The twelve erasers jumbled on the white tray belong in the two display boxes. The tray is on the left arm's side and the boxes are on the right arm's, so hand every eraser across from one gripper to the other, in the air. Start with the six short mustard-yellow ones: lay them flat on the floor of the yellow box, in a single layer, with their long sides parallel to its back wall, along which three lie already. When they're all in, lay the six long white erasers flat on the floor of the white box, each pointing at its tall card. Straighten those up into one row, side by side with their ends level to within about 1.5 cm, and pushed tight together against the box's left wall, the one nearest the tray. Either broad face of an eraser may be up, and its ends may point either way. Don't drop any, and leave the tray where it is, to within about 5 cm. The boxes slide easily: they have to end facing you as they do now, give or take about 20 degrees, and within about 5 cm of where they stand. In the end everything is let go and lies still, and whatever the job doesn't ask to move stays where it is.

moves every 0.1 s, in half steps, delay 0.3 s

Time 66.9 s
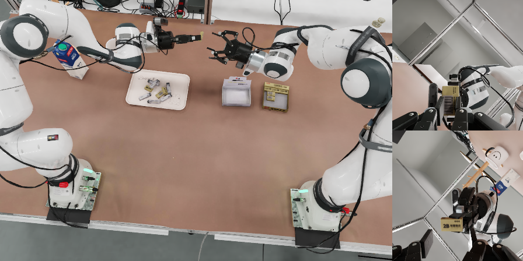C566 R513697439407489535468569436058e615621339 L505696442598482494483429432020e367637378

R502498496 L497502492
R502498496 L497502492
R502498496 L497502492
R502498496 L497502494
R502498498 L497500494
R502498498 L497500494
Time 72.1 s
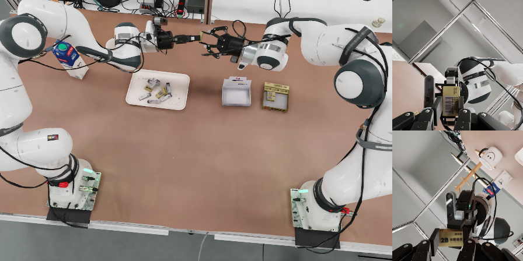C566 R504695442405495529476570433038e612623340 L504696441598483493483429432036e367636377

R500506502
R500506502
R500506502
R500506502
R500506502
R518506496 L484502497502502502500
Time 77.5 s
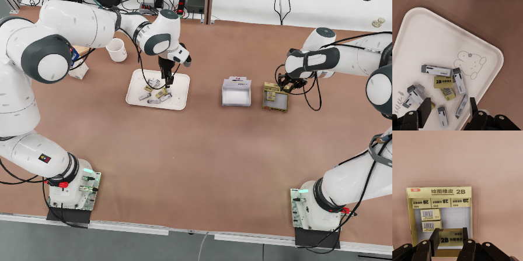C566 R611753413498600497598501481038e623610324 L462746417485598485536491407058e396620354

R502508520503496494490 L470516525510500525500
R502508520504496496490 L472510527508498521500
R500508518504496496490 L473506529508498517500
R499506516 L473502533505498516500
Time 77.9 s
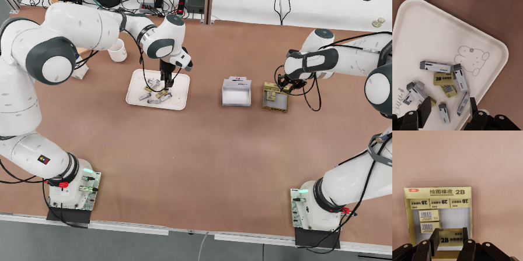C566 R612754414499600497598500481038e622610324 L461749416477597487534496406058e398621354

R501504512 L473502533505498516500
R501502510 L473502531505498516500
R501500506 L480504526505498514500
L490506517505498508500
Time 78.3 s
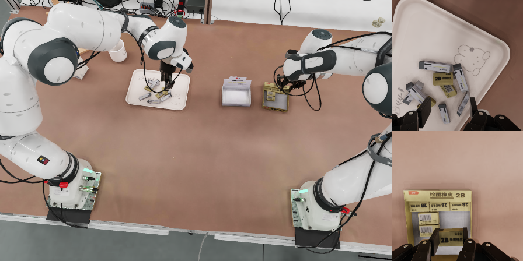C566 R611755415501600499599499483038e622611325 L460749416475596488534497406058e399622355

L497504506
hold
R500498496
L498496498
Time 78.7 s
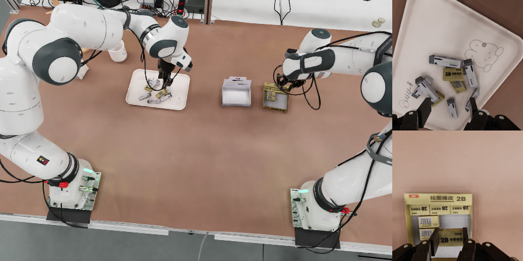C566 R612755416501600499598498483038e622611326 L458750420471595490536501407058e400623356

L498496498
L498496498
R500498496 L498496498
L498496498
R500498496 L498496498
L498496498
R500498496 L498496498
R500514496500502500490 L508524503
R498526496 L517548506
R498536496500504500490 L525566510498502498500
R496534498 L525564510
R496544500 L519564510
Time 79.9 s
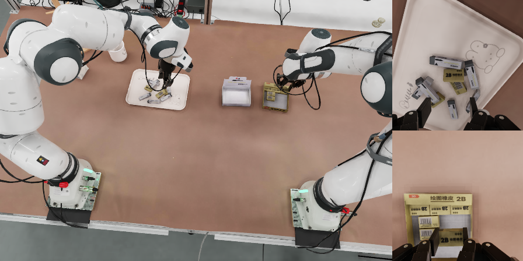C566 R612755416502600499598498482038e621612327 L458750420470595490536501407058e401624357

R494548503 L513558511
R494544503 L509546509
R496540502 L507542507
R498532502 L507540505
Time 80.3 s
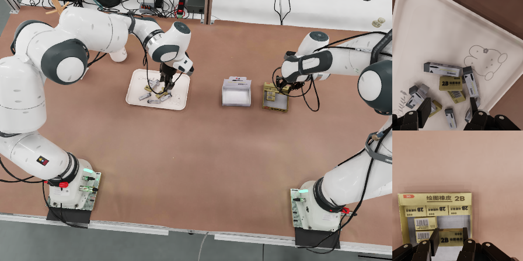C566 R612760415502600498598498482038e621613329 L459758419470595489535500406058e402627359

R498524504 L507536505
R497522506 L506534503
R497522508 L506530501
R497526508 L504528502
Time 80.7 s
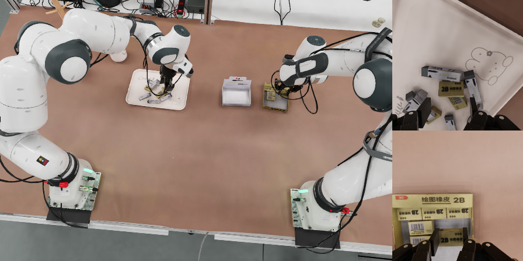C566 R612764415503600498598497482038e620615331 L458761420470595489535500406058e403628360

R497528510 L504528500
R497528512 L502528500
R495524512 L504526498
R495518512 L504524498
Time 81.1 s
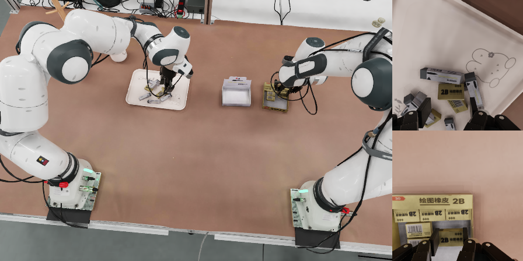C566 R612766415503600498598497482038e620616333 L458762420470595489535500406058e403629361

R495512512 L504522498
R495510512 L504522498
R495508512 L504522498
R495508511 L502520498
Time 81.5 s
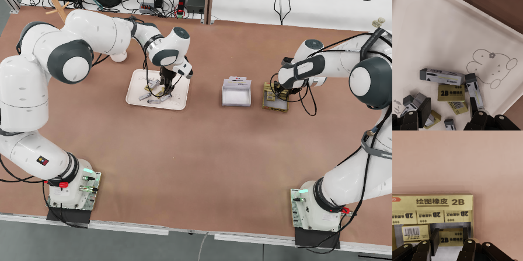C566 R612768415503600498598497482038e620617334 L458763420470595489535500406058e403630361

R497508508 L502514498
R498504504 L500506500
hold
L500496502
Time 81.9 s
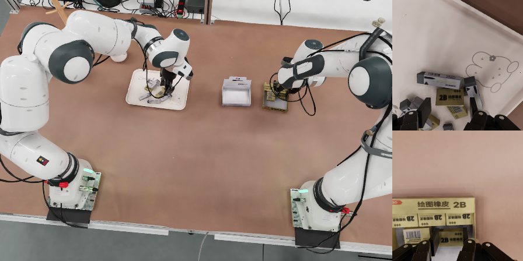C566 R612769416502600499598498480038e620617335 L458766420471595489535500406058e404630361

L500494502
L500494502
L500494502
L500494502
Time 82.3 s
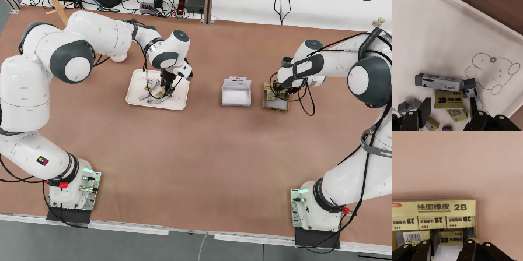C566 R612769417501600499598498481038e620618335 L458766420471595489535500406058e404631362

L500494502
L500494502
L500494502
R500498498500500500514 L500494502502500500460
L500496500502500500460
L500496500500500500460
L500498498500500500460
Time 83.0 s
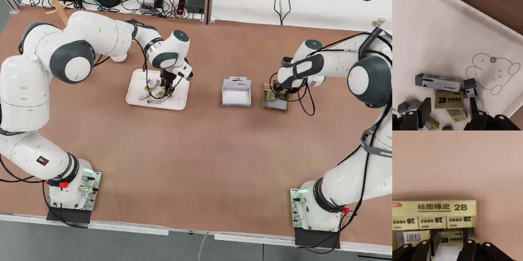C566 R612769417501600499598498481038e620618335 L458766420471595489535500406058e404631362

R500498498500500500490 L498500498500500502461
R500498498500500500490 L498500498500500502462
R500498498500500500491 L498500498500500502462
hold
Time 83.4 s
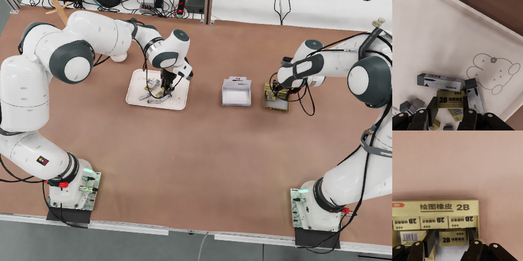C566 R612769417501600499598498481052e620618335 L459766420471595490535500406038e404630361

hold
hold
hold
hold
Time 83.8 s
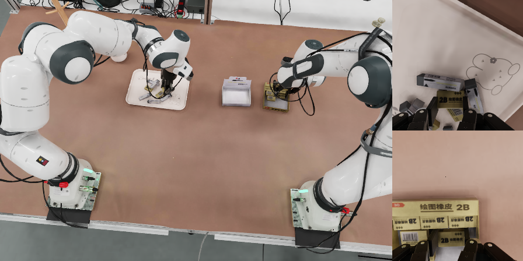C566 R612769417501600499598498481042e620618335 L458766420471595490535501406038e404630361

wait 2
R500490498 L504480500
R500480498 L506460501
R500460498 L510444501495496488490
R502444496 L516434501488492477490
R501418492498502502500 L520430498481488464490
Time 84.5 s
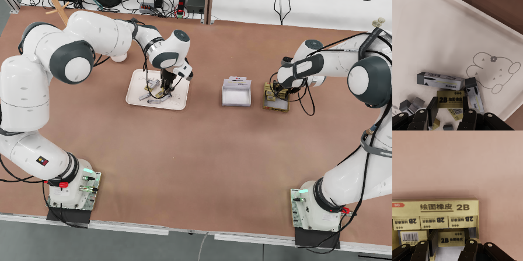C566 R612769417501600499598498481042e620617335 L458765420470595490535501406038e404630361

R503396490498504504500 L518432494474486454490
R499382490502512518500 L518434494473486448490
R495376488503520530500 L519436492473484446490
R485378489506524540500 L530438493477484444490
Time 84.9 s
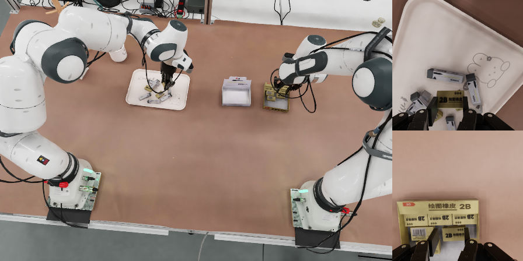C566 R611760418500600500598500481042e621614330 L461755422481597485540494408038e399626360

R475384488506526542500 L536438495479484442490
R455396492504526544500 L540438500483484441490
R439404494502526544500 L541438504485484443490
R430420498502524542500 L541440506487484445490
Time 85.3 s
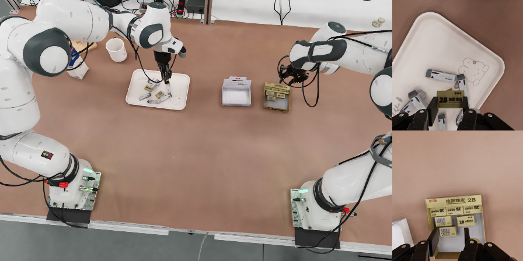C566 R608741420481598505593519470042e625608319 L463745422506596472544472414038e390622360

R426434501500522540500 L541442508489484447490
R440454500499516530500 L535454509494486456490
R438464502499516530500 L533454511494486456490
R430466506499516532500 L535452513494486454490
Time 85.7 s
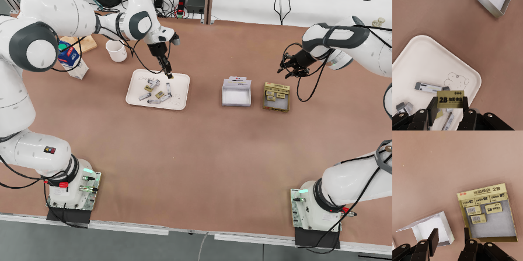C566 R597728421460591512581541458042e626605311 L469737423531588465541454421038e384620360

R438472506499514528500 L531456513496486460490
R432472506497514530500 L532456517498484458490
R425470509497514534500 L534452521498482456490
R432474508497512530500 L532458519498484460490
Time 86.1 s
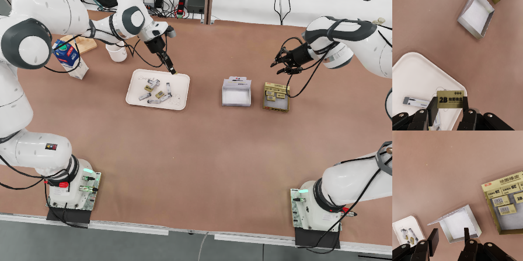C566 R588723423448584516571553453042e626604310 L473732424546581463537445425038e380619361

R427476513497512532500 L530458521500484458490
R419476515497514536500 L535456527500482456490
R427482517497512532500 L530462525500482460490
R425488517495510533500 L533462529500482460490
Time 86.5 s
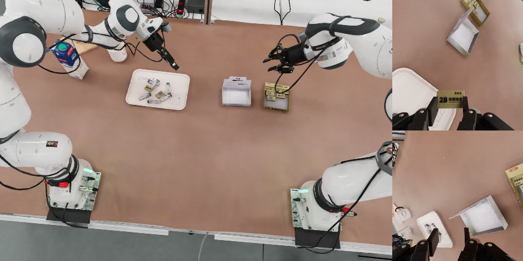C566 R577718424435573521555565447042e625604310 L478726425563569464531436430038e377619361

R420488521493510535500 L537460533500480456490
R428492521495508531500 L535466533500482460490
R422492527495508533500 L536466537502480458490
R417488532495510537500 L538464541502478454490
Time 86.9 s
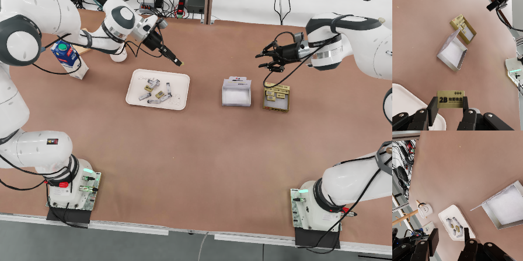C566 R565712425424560527538573444042e624605311 L482720426576557468524430433038e374619361

R425490533495508533500 L534468539502480458490
R421490533495506535500 L532466541502478458490
R415486536495506537500 L534462545502478456490
R423488535495506533500 L530466543502478460490
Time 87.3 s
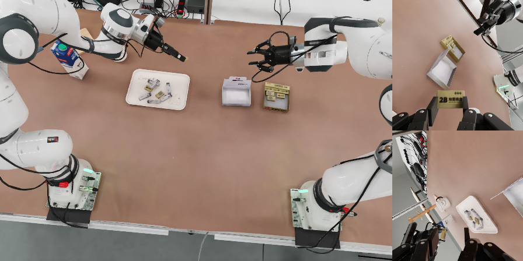C566 R554709427416546531521578441042e623606313 L488715428586542472515426434038e371620363

R419490536495506535500 L530464543502478458490
R413488536494506539500 L532460545502476456490
R423492533495504535500 L526462544502478460490
R419492534495502537500 L528458546502476458490
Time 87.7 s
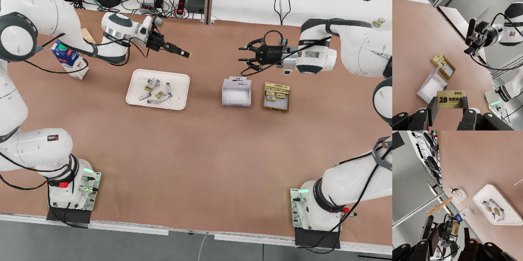C566 R545706429412532534506580440042e621607317 L492711430593529477507424435038e369623366

R413490536496502539500 L529452550502476454490
R423492535495502535500 L525454548502478458490
R425496533495502533500 L521454548502478460490
R431498532497500528500 L517454555502478462490
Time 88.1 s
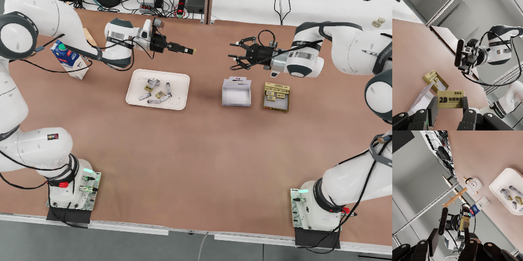C566 R532701432408513537487578439042e619610323 L498706432598511484498424435038e367627370

R438498530496500526500 L515454555503478464490
R444500527496500522500 L513458555503478466490
R460504524497500516500 L507466552502480474490
R464506521497498514500 L503470550502482476490
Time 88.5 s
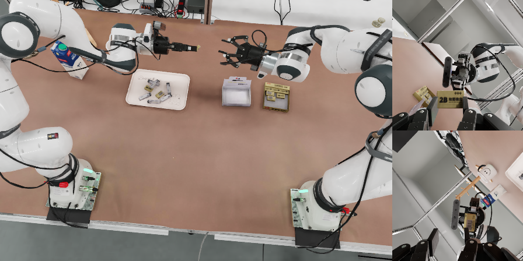C566 R523698434407499538474574438042e617614329 L502702433599497488490426434038e365631374

R468504519497498512500 L500470548500482478490
R468504519497498512500 L500470548500482478490
R468506519497498512500 L500470548500482480490
R467506517497498512500 L500470548502482480490
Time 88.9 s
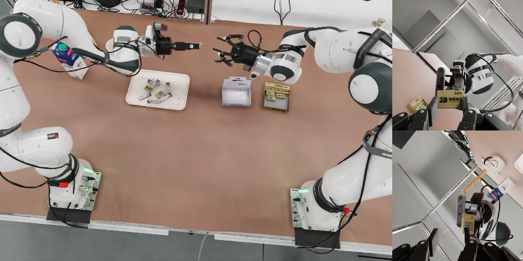C566 R519697435408493538469572438042e616616333 L504700434599490491486427433038e365634376

R467508517497498512500 L500472548502482480490
R471510517499498510500 L498474548500482480490
R475512514499498508500 L496478547499484484490
R481514514499498506500 L494480545499484486490
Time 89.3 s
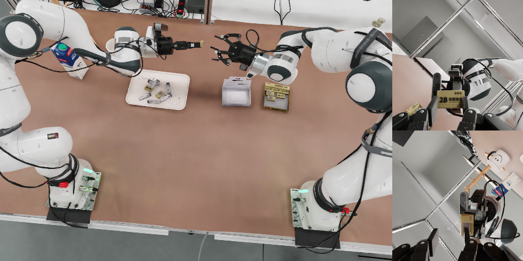C566 R516695436408489538465570438042e615618334 L505699435599485492484428432038e364636377

R485514513 L494480545499484488490
R487512513 L494480543501486488490
R487512511 L494480543501486488490
R487512511 L493486537499488490490
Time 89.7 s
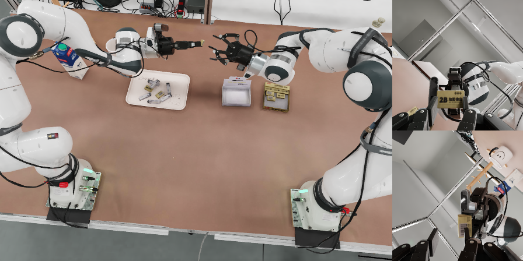C566 R514695436409486538464569438042e615619336 L506698435598483493483428432038e364638378

R491510507 L494494527499492494490
R494506505 L497500514
L500502504
R502496500 L504502498
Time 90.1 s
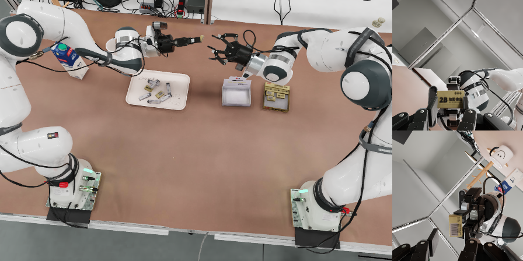C566 R513696438409486538463569437042e614620337 L505696439598479498483429431038e363639379

R504494498 L504502496
R504496498 L504502496
R504496498 L502502496
R504496496 L500502496
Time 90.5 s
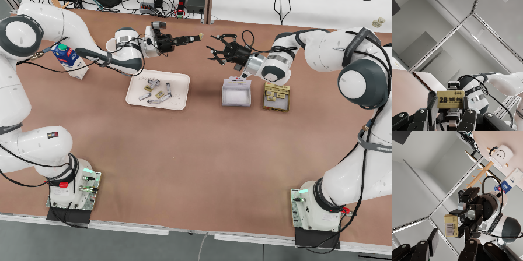C566 R512697438409485538463569437042e614622339 L505696441597477499483429431038e362641380

R504496496 L500502496
R504496496 L500502496
R504496496 L500502496
R502496496 L500500496
R502496496 L500500496
R501498494 L500500496
R501500494 L500500496
R501502494 L500500496
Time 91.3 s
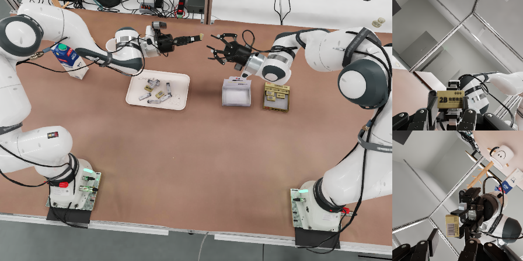C566 R513697439409485538463569437042e614622339 L505696441597477500483429431038e362641380

R501504494 L500502496
R502504496 L500502496
R502502496 L500504496
L498504496
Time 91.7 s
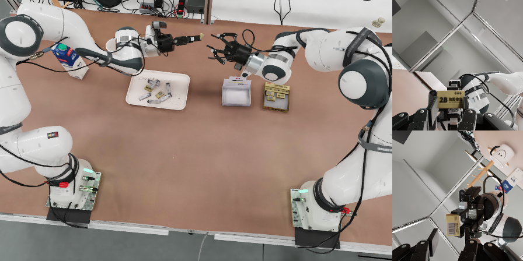C566 R513696438409485538463568437042e614621338 L505695441597478499483430431038e362641380

L498504498
hold
hold
hold
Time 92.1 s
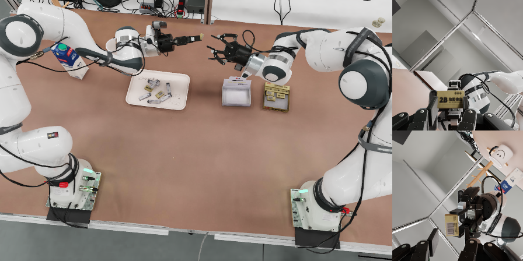C566 R513697438408485538463568437042e614621338 L505696441598478499484430430038e362640380

hold
hold
R487498507502504504500
R477494510505506510500
R475494510507506509500
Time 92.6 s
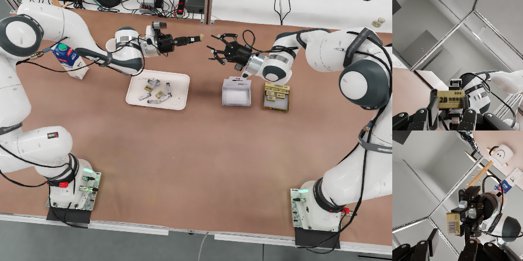C566 R513696438408485538463568437042e614621338 L505696441598479499484430431038e362640380

R469494515507504507500
R470498519507504505500
R472498525507504505500
R471500529504504504500
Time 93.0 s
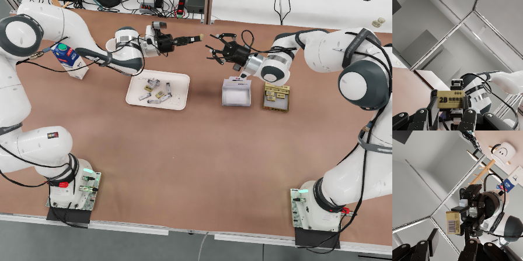C566 R511695437409484538461568437042e613621338 L505696441598479499484429431038e362640380

R471502531504504504500
R469506533504504504500
R467510535504504502500
R473512535
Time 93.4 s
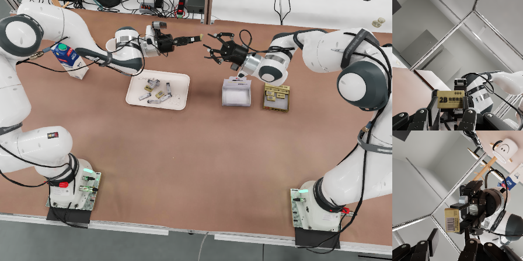C566 R508693437409482538461568438042e612621338 L505696441598479499484429431038e362640380

R477514532
R483514530
R484514528
R486514525
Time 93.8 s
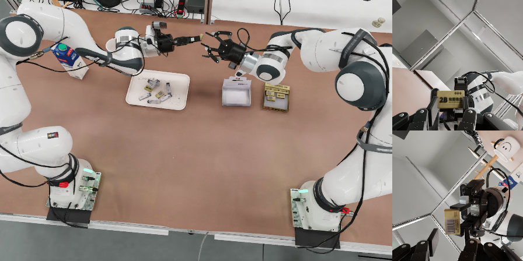C566 R506693438409482538461568438042e611622338 L505696440598478499484429431038e362640380

R486514525
R488512523
R492510517
R497504512
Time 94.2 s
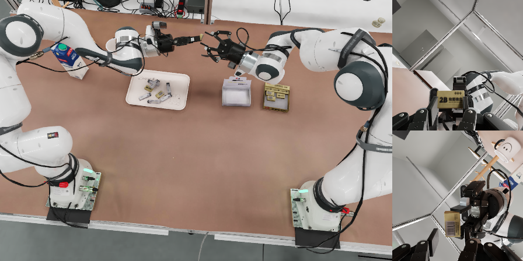C566 R505693439410482538460568439042e611623339 L505696440598478499484429431038e362640380

R501500506
R504494500
R506492497
R506494495
